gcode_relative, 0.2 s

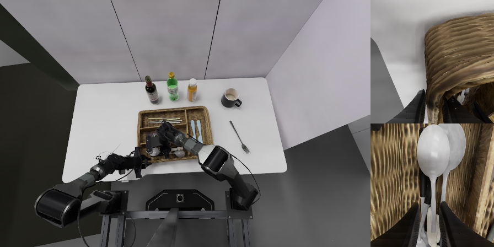R 238 59 58, -16 10 -98, 98 15 -15, 19. L 175 140 68, 15 -52 -84, 99 7 13, 17. Camera 29 -39 1012, 35 -1 -94, -2 -100 1

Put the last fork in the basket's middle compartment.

T1 G91 G1 X0.6 Y0.7 Z8.8 A0.8 B-0.4 C0.0 S20.1
T2 G91 G1 X0.0 Y0.0 Z0.0 A0.0 B0.0 C0.0 S7.5
